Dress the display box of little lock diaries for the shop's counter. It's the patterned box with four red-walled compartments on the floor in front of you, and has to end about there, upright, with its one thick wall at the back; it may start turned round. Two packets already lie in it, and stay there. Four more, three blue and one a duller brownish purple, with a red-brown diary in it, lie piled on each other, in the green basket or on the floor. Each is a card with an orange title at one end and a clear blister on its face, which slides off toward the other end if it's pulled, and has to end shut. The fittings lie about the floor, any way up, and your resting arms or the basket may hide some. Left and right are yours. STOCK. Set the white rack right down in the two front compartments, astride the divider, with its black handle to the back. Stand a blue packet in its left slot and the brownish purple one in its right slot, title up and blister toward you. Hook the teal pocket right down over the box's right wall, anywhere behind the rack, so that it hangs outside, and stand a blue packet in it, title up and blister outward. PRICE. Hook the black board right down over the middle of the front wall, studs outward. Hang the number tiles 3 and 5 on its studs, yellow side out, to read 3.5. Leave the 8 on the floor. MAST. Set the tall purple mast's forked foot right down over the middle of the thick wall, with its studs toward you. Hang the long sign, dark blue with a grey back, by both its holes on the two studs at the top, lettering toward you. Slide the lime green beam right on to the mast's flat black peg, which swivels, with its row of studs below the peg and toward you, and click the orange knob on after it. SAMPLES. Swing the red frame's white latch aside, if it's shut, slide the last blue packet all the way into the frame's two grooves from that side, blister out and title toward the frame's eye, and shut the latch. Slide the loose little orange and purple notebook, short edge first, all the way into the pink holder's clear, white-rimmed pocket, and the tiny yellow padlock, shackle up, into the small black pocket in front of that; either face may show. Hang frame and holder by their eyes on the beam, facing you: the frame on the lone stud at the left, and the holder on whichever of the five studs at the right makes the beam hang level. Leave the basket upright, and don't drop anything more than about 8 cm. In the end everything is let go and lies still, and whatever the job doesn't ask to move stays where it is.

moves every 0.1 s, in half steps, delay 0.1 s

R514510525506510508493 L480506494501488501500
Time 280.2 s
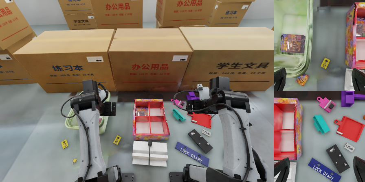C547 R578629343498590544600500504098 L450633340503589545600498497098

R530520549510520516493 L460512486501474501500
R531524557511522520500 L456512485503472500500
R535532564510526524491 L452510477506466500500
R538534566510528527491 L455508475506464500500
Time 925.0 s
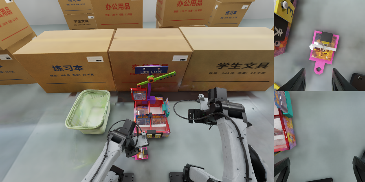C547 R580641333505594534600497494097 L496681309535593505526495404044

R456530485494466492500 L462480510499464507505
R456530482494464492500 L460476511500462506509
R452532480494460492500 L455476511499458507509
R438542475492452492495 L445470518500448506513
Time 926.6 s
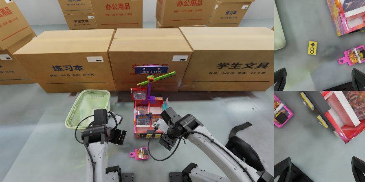C547 R536667316493599513552492585093 L462656320515591538595497470097

R432550475493448487500 L425466530500442503500
R455536483494464492500 L443478520499458504500
R455538483496466493500 L445478521499460504500
R449540480494464492500 L439476521499458504500
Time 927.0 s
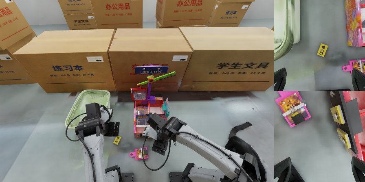C547 R526672313495599509532493594093 L454651323507591541600497491097

R453538479494468492500 L442478521500460506500
R449542477493466490500 L441476523500460506500
R445540479493466490500 L438476523501458504500
R445538479493466490500 L436476524501460504500
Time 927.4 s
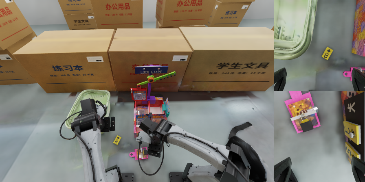C547 R517679309499600505514495599093 L446646326500590543600496509097

R443534483494470492500 L445482521501464504500
R448522490496474496500 L456488518499472504500
R452518492497478497500 L463488517499476504500
R459518490496482496500 L466492514499478504500
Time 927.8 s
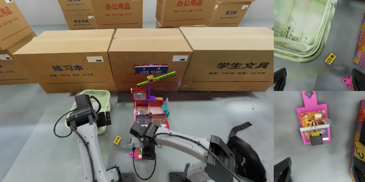C547 R508684307502600503500497600093 L441642328494590544598496521097

R469516489496484496500 L467496510499480504500
R476512490494486497500 L470498507499482504500
R480510492494488497500 L472498509499484504500
R483508492494490497500 L475498509499486504500
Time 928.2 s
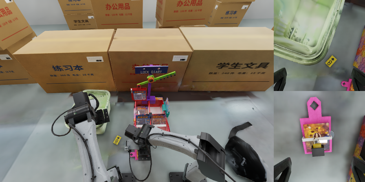C547 R504687306503600503494497600093 L439641329493589544596495526097

R487506490494492497500 L473498510499486504500
R493504490494494497500 L470496510499484504500
R496502490494494497500 L472498509497486506500
R497502492496496499500 L475500509497486506500
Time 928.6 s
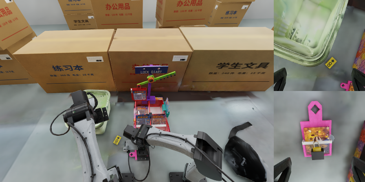C547 R502687306503600503492498600093 L437639330491589545595494529097

R499502490494496497500 L477502506497488506500
R499502490494496497500 L479504504497490506500
R500502492494496497500 L482504504497492506500
R503502492 L482504504497492506500
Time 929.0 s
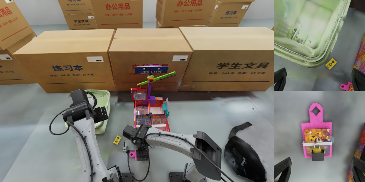C547 R501687306503600502491499600093 L437639330491589545595495531097

R506500494 L482504504497492506500
R506500494 L482504504497492506500
R504500499 L484504504499492504500
L487502504499494504500
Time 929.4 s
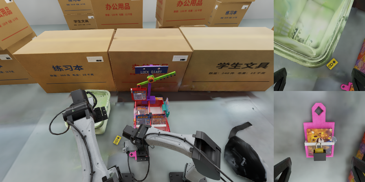C547 R502688305504600500490500600093 L436640330489590543594496533097

L490498504
L496498504
L499498504
hold
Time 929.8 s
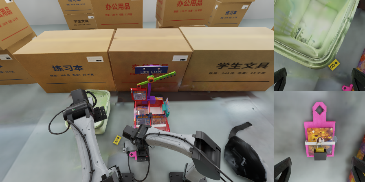C547 R502688305504600500490500599093 L435640330487590542594498535097

hold
hold
hold
R494524503503500503493
R490544504503500503493
